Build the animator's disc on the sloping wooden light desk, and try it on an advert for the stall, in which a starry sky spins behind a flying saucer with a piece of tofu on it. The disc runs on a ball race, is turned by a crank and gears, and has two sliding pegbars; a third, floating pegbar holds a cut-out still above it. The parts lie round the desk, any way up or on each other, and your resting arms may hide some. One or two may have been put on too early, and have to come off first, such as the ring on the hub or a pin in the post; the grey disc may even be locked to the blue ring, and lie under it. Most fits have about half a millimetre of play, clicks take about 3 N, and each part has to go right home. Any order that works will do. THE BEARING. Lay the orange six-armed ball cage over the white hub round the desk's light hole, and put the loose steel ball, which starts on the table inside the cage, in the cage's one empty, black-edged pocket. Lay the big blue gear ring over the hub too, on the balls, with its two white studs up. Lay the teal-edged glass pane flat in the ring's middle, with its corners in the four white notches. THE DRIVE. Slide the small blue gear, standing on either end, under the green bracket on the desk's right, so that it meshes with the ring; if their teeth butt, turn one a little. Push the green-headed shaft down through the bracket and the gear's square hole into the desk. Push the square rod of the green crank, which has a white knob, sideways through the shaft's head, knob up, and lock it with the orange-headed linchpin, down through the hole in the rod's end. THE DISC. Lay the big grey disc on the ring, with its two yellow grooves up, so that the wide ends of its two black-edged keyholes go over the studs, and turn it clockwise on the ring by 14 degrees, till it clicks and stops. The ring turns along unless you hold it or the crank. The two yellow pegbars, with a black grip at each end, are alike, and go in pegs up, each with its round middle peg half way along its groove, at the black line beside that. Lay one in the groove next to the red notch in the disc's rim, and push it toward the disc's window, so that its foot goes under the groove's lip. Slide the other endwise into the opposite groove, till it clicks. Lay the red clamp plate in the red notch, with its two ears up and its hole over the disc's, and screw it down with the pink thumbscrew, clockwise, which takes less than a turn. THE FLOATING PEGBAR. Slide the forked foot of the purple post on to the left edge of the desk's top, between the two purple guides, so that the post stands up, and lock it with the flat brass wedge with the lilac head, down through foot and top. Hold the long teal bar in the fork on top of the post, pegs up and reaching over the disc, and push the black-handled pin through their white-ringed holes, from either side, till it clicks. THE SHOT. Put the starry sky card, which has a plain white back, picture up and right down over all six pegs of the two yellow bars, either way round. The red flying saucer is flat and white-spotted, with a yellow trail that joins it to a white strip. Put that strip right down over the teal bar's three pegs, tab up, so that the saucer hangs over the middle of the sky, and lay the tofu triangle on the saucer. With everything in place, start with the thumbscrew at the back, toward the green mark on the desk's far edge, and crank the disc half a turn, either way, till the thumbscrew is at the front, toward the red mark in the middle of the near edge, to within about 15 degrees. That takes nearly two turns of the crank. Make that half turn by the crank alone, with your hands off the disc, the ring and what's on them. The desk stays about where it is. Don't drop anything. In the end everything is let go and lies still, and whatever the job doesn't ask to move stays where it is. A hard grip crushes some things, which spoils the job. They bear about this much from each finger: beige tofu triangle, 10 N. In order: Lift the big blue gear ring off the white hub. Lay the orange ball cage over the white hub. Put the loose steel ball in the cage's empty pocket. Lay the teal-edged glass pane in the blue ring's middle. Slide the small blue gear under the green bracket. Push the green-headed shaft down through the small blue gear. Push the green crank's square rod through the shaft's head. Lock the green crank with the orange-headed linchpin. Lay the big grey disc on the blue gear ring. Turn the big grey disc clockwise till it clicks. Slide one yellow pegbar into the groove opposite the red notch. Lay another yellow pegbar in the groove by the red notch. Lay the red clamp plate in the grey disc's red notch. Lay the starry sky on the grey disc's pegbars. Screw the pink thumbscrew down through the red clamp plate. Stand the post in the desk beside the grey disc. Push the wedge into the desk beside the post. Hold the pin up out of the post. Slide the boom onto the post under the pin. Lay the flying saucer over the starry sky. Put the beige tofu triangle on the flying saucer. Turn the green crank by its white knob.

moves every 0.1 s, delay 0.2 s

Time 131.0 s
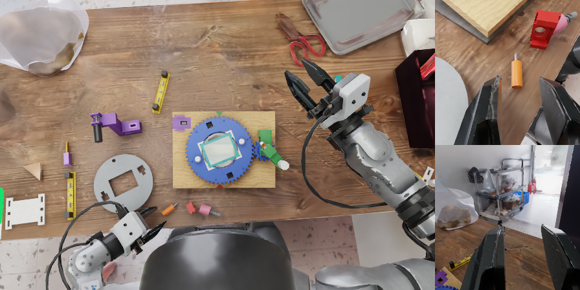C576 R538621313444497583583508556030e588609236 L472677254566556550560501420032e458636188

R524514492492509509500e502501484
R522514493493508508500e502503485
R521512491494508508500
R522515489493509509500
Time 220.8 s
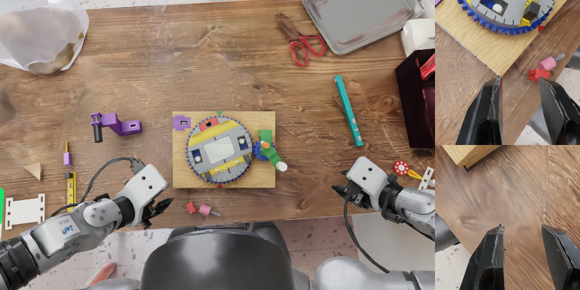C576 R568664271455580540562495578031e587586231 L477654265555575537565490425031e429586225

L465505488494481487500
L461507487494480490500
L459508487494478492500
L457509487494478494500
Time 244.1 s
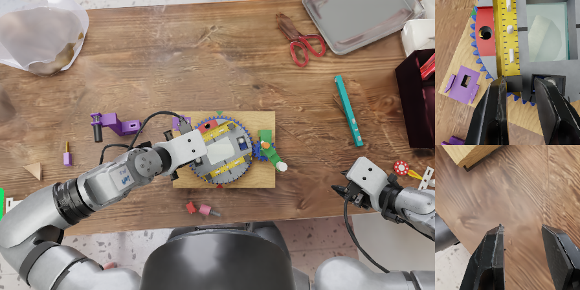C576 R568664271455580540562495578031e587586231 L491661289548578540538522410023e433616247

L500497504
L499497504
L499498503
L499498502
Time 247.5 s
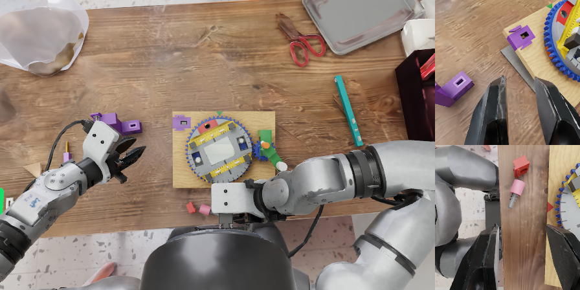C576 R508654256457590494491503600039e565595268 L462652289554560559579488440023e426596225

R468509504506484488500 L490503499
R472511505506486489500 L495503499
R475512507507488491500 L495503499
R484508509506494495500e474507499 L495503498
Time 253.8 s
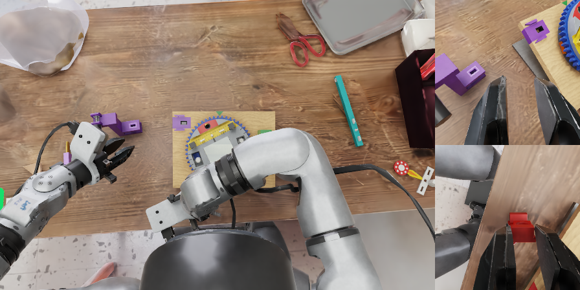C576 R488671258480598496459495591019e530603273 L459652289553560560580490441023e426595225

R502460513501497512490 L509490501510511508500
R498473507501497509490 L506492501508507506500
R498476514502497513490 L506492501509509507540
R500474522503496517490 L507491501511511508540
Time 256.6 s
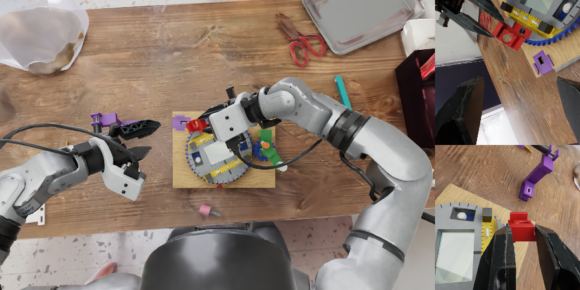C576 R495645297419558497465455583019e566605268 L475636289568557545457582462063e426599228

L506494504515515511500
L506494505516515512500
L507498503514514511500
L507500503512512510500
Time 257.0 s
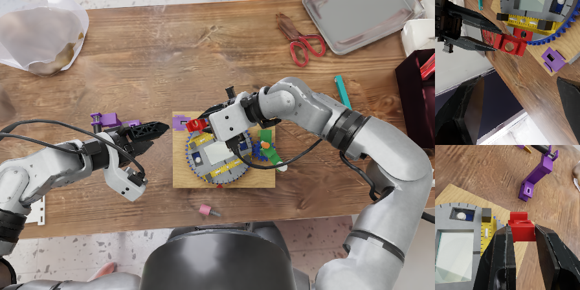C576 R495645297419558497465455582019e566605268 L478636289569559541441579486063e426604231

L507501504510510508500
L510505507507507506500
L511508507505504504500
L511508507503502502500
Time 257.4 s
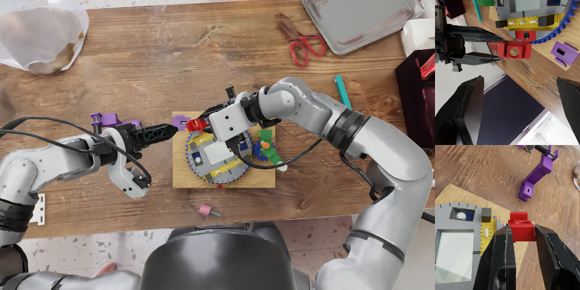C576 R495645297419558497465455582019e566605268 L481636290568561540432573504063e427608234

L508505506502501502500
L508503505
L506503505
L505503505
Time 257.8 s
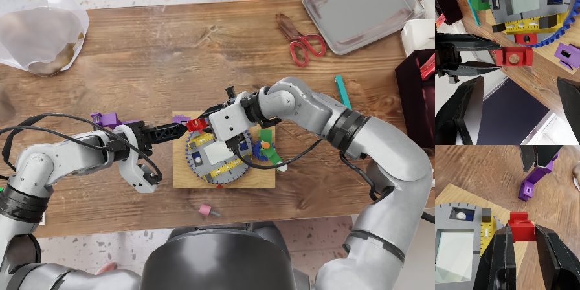C576 R495645297419558497465455582019e566605268 L484639292568563539430571507063e428612238

L505501505
L505500504
L505500504
L505500504
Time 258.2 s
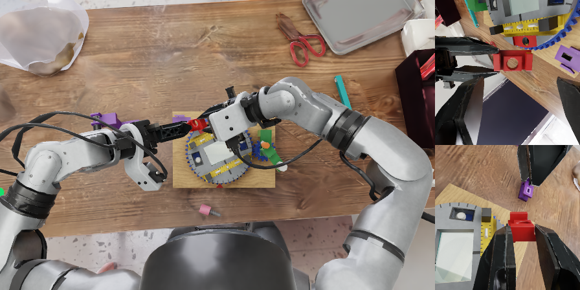C576 R495645297419558497465455582019e566605268 L486641293567563539430571507063e429613239

L504499504
L503497503
L502496502
L502496502
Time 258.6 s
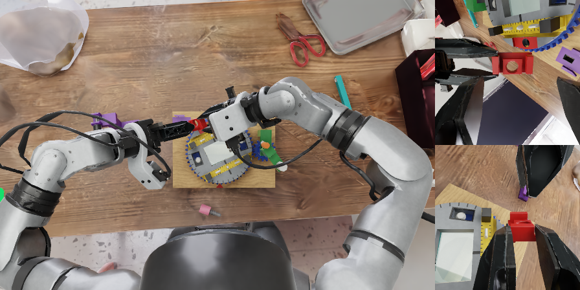C576 R495645297419558497465455582019e566605268 L487643294567563539430571506063e430614240

L503496501
L503496501
L502497501
L502497500
L501498500
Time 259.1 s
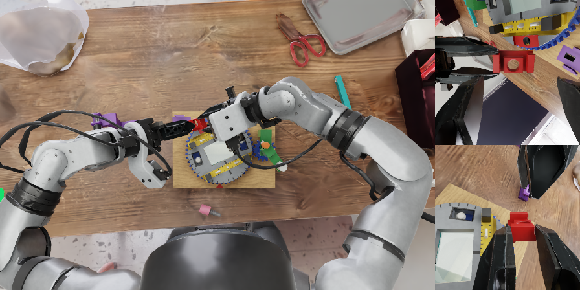C576 R495645297419558497465455582020e566605268 L487642294567563540430571507063e430614240

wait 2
L505503502500499500494
L509506503499499500494
L508506503
L505507503
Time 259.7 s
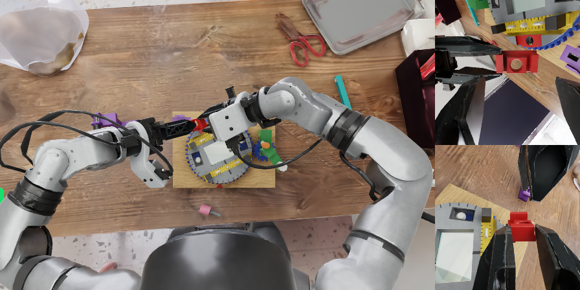C576 R495645297419558497465455582020e566605268 L489642295568562540431572507058e430615241

L503508504
L504508504
L502507504
L501505503
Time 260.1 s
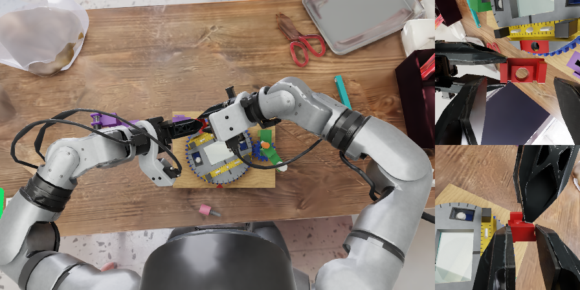C576 R495645297419558497465455582020e566605268 L491644296568562539431572506058e432617243

L501505503
L502505503
L502505504
L501505503
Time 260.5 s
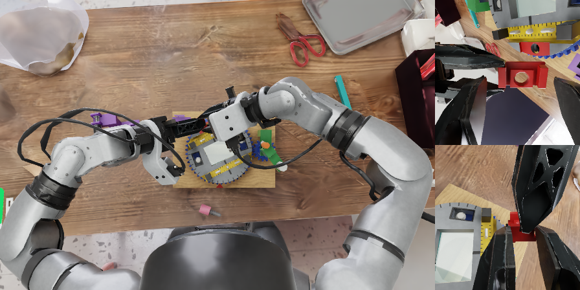C576 R495645297419558497465455582020e566605268 L493645296568562539431572506058e432618244

L500504502
L499503501
L499502501
L499502501
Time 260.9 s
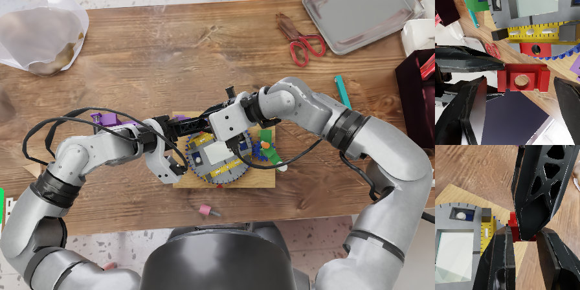C576 R495645297419558497465455582020e566605268 L493646297567562540430572506058e433619244

L499502501
hold
hold
hold
L500500500500500500460
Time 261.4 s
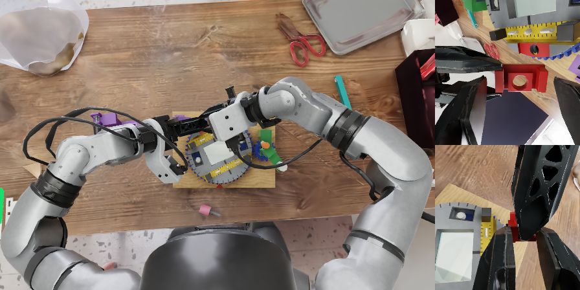C576 R495645297419558497465455582020e566605268 L493646297567563540430571506058e433619244

L500500500500500500460
L500499500500500500460
L500499500500500500460
L500499499500500500460
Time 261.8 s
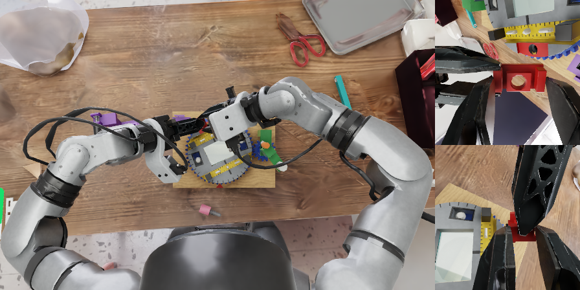C576 R495645297419558497465455582020e566605268 L493646297567563540430571506043e433619244

hold
hold
hold
hold
R501500500500500500521
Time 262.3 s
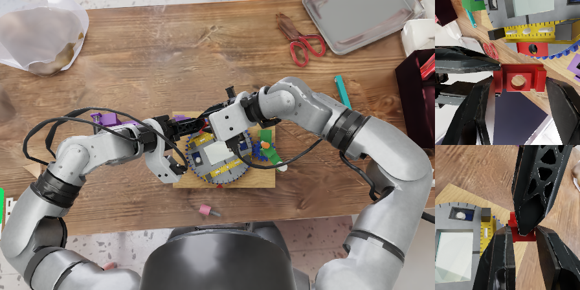C576 R495645297419558497465455582020e566605268 L493646297566563540429570506043e433619244

R501501500500500500521
R500500500500500500517
hold
hold
hold
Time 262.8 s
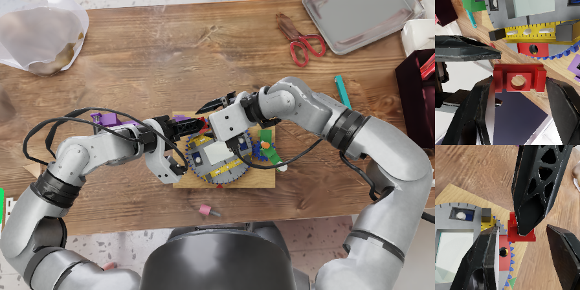C576 R495645297419558497465455582040e566604268 L493646297567563540429571506043e433619244

hold
R507495500
R514489501
R516486500
R513485499
R506490499
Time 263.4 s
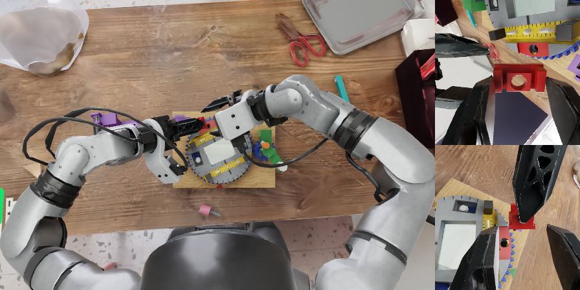C576 R500643298419559498465455582040e568603267 L493646297567563540429571506043e433619244

R501494499
R498496499
R499496500
R499497500
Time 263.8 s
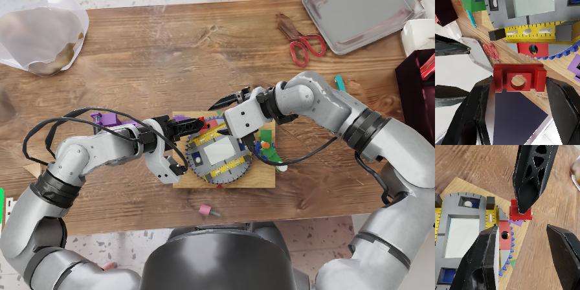C576 R501641298419559497465455582040e570602266 L493646297567563540429571506043e433619244

R499497500
R499498500
hold
hold
hold
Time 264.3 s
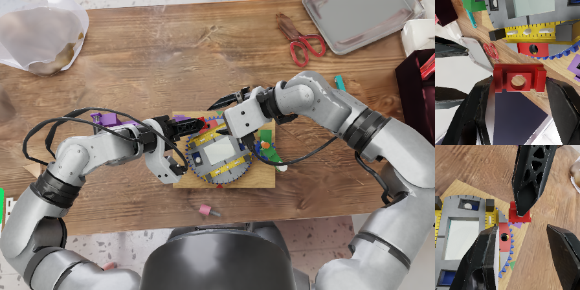C576 R501640297419558497465455582040e570602265 L493646297567563540429571506043e433619244

R510492501
R521485501
R530483503499507504500 L506501502497497505490
R532485503497513508500 L511502503493495510490
R530491503496517511500 L512502501490493513490
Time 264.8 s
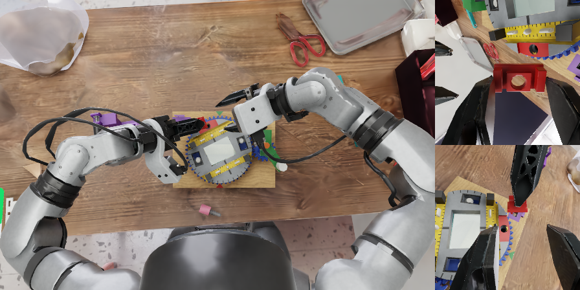C576 R508636299418558500468455583040e574600262 L493646297565565540428569505043e434619246

R525495504496517512500 L508505498488491516490
R521497504496517512500 L505505498487490517490
R521498505496518512500 L504504498487491517490
R521499505496519511500 L501505498487491518490
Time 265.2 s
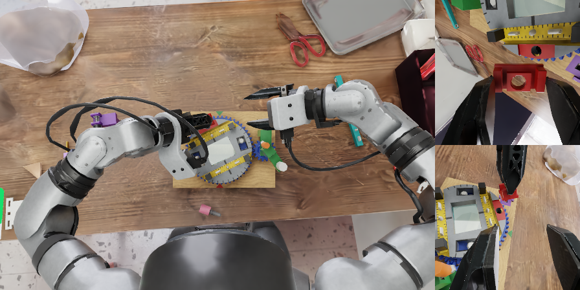C576 R519634301413547517494457590040e581598254 L497646298549579537418556490043e439618253

R521500506496519511500 L499506498487490518490
R521501506496519511500 L499506499487490518490
R522502505496519511500 L499505499487490518490
R523504505496519511500 L498505500489490517490e520481518
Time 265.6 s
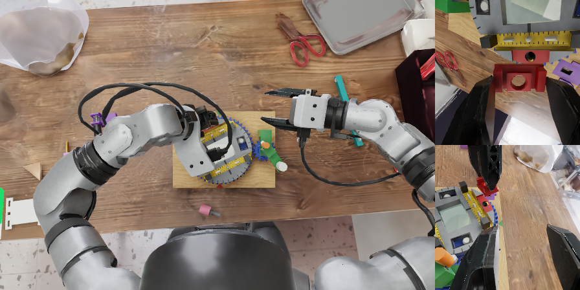C576 R527634303414537536521462590040e584598248 L498647298528592528410536474043e446616260

R523505505495519511500e506504486 L497505500490491516490e518479515
R524505505495519511500 L496507500491492514490
R524501507497519511500 L498508499491493512490
R524499508498519510500 L497507501494495510490
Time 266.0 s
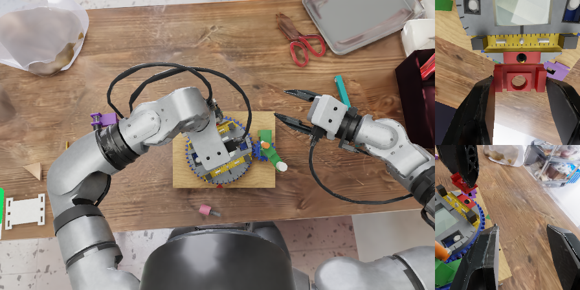C576 R535636305421529553546472584040e586598243 L498648298509598518409515462043e453611266

R525504507496519510500 L498506502496496509490
R527506506496519510500 L498510504498497506490e508489504
R529508505495519510500 L499513505499498504490e506491503
R529508505495518509500 L498511504
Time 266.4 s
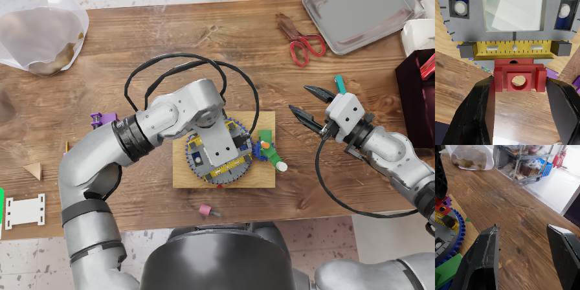C576 R543635308432520570568481571040e587599240 L498651298499599511410504457043e457609268

R527508504495516507500 L498505503
R518508501497510504500 L500500502
R516508500497507503500 L500498502e502486502
R515508500497506502500 L500498502e502483502
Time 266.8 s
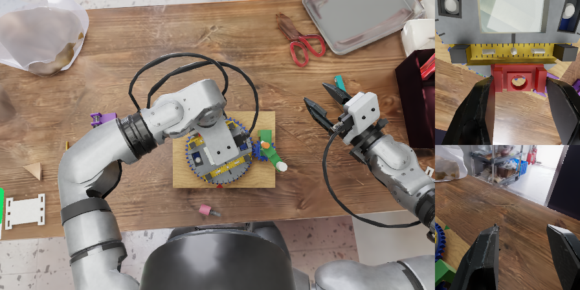C576 R551636310444516581581492558040e588599239 L497654298498600510410502456043e458607269

R515509500496506502500
R510509498497504501500
R509509497497502500500
R509509497498502500500 L500498502e502486501
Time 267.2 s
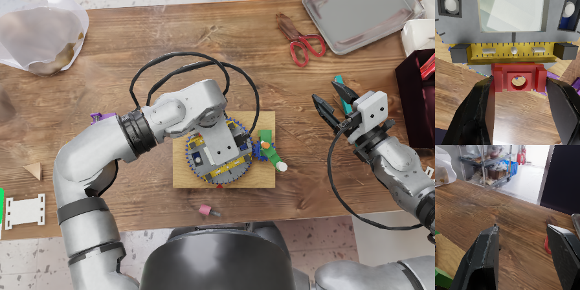C576 R554636312448515584585495553040e588600239 L498654298497599510410502456043e458603269

R509509498497502500500 L500498502e503484501
R509509498
R508509497 L499502499
R509509497497501499500
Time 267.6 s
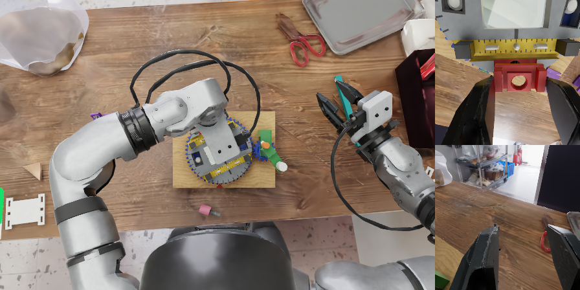C576 R556636312450515585586496551040e588600239 L498653299497599511410502456043e458601269

R507509497
R505508497 Le502490500
R503508496 Le502491500
R502508496
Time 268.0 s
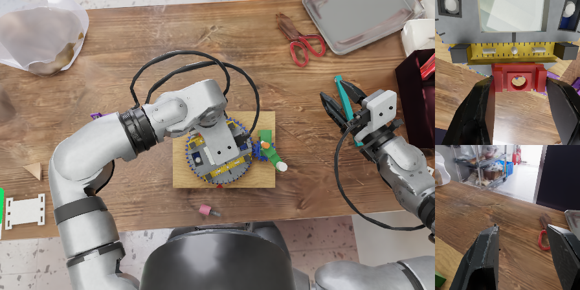C576 R558637313450515586586497551040e588600239 L498653299497599511410503456043e458600269

R502508496
R503508496
R502507497
R501505498
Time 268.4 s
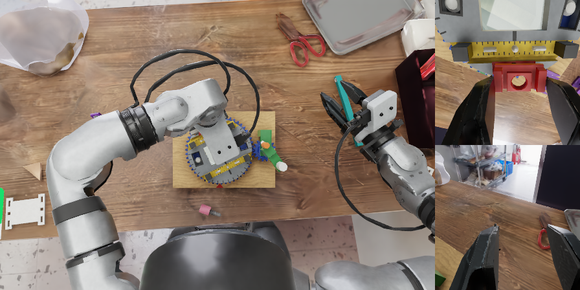C576 R558637312451516586586497550040e588600238 L498653299497599511410502456043e459599269

R500503498
R500502499
hold
hold
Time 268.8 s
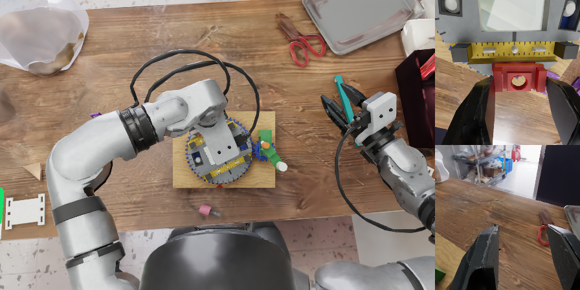C576 R559639312451517585586497550040e588600238 L498653299497599511410502456043e459599269

hold
L500502501500499500490
L501504501500497499490
L501505501500497499490
L501506500499497499490
L501507500499498499490
L501505500
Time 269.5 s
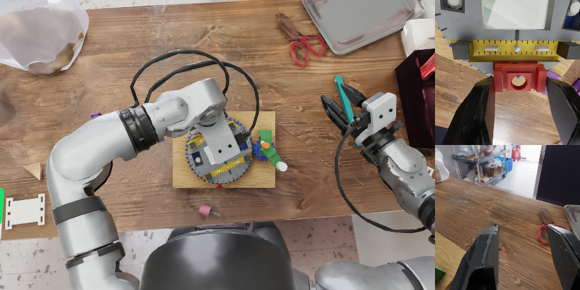C576 R559639312451517585586497550040e588600238 L498654299498599511412503453043e459599269

L501503500e502497500
L501502499
L500502499
L501502499
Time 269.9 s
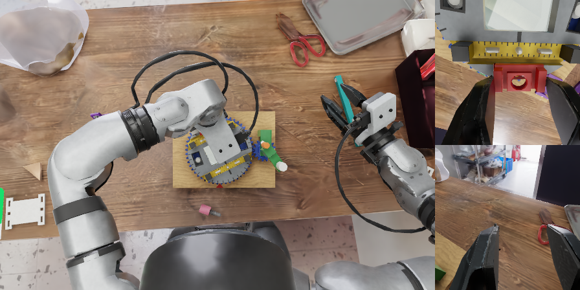C576 R559639312451517585586497550040e588600238 L498655299498599511412504452043e459599269

hold
hold
hold
hold
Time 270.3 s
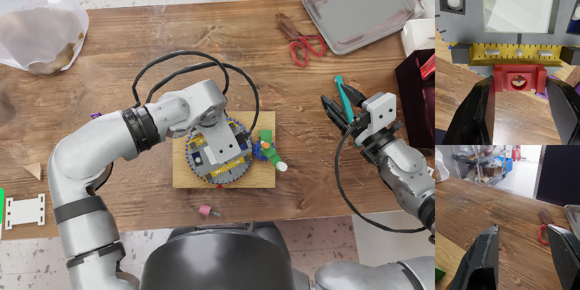C576 R559639312451517585586497550040e588600238 L498655299499599511412504452043e460599269

L500501500500501500490
L501501500500502500490
L501501501500503501490
L501501501500504501490
L501500501500504501490
L501500501500503501490
hold
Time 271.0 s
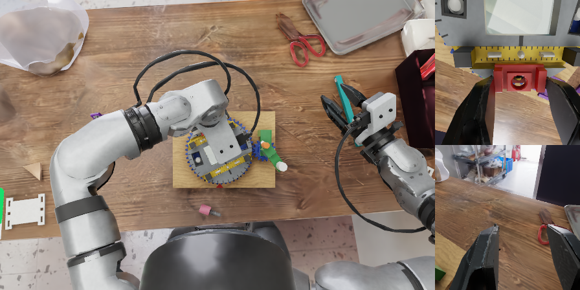C576 R559639312451517585586497550040e588600238 L499656299499600510411503455043e460599270

L500500502501502501490
L500500501501503500490
Le500496500
L499501502500503498490e499496499
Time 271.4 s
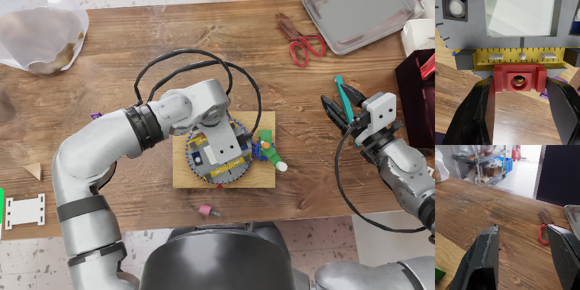C576 R559639312451517585586497550040e588600238 L499656299499600509410503457043e461599270

L499501501500502497490
L499502501499501496490
L498502500499501496490
L498502501499501496490
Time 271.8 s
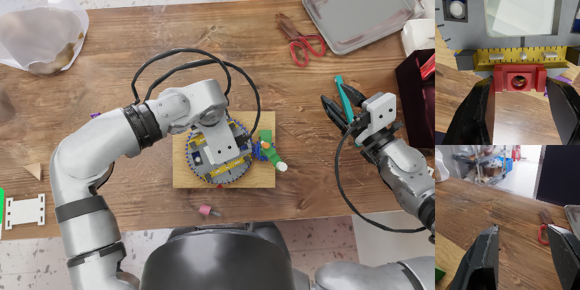C576 R559639312451517585586497550040e588600238 L500656299502599510408506461043e460598269

L498502500499501496490
L499502500499501497490
hold
hold
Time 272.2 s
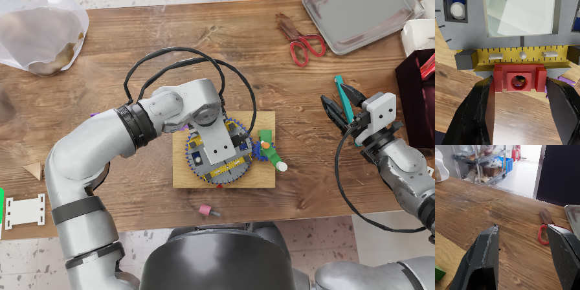C576 R559639312451517585586497550040e588600238 L499656299507599509408509463043e459598269

hold
hold
hold
hold
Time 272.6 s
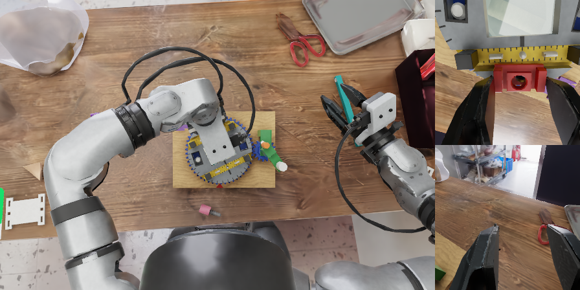C576 R559639312451517585586497550040e588600238 L499656299507599509408510463043e458598269

L500498499
L500496498500499501490
L499495498500496503490
L499495498501495504490
L500495499501495504490
L500496499501495504490
L500496499500496504490
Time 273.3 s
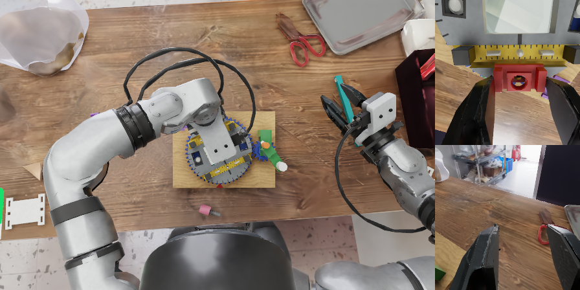C576 R559639312451517585586497550040e588600238 L498655299503599510410507457043e459598269

L500496499500496503490
L501497499
L501497500
L502497500
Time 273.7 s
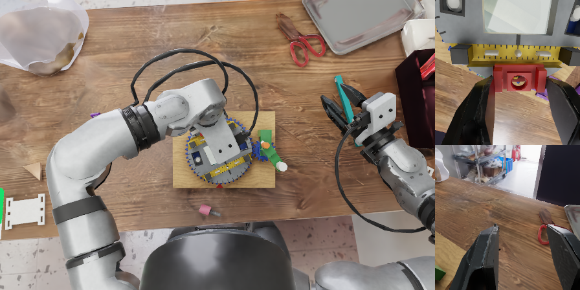C576 R559639312451517585586497550040e588600238 L498655299499600509412503452043e460597269

L502497499
L502497500
L501498500
hold
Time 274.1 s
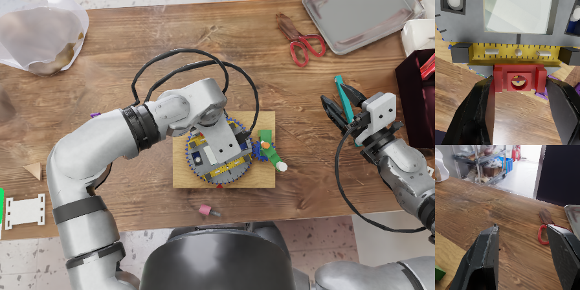C576 R559639312451517585586497550040e588600238 L498655299499600510412503453043e460597269

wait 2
L500502501
L499504501
L499504501
L500503500
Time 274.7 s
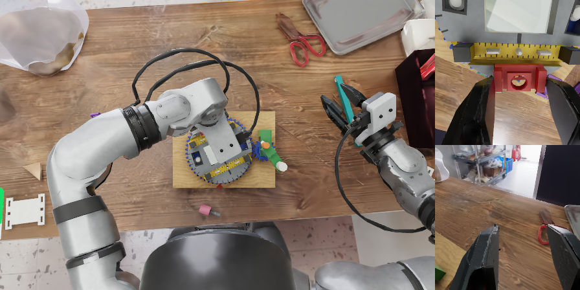C576 R559639312451517585586497550040e588600238 L498655299498600510412503453043e460597269

L500502500
hold
hold
hold
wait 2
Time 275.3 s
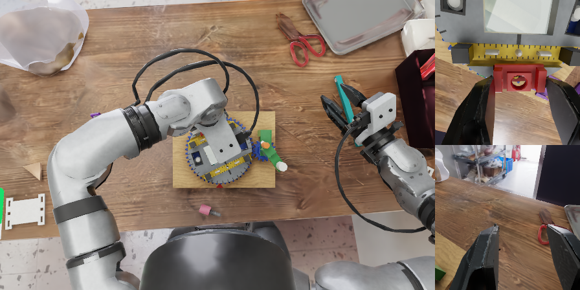C576 R559639312451517585586497550040e588600238 L498655299499600509412503453043e460597269

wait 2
L500500502501502500490
L500500503501503500490
L501500503500504501490
L502500503500503501490
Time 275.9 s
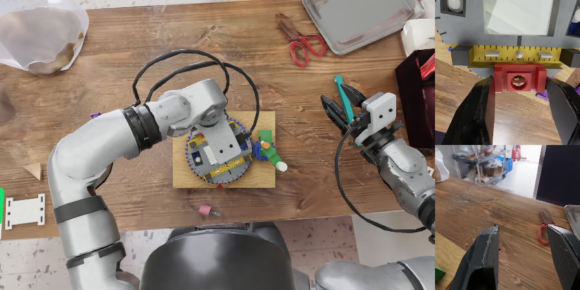C576 R559639312451517585586497550040e588600238 L498655299499600510411503454043e460597270

L502500502500503501490
L501499501500503501490
hold
L500500501500502501490
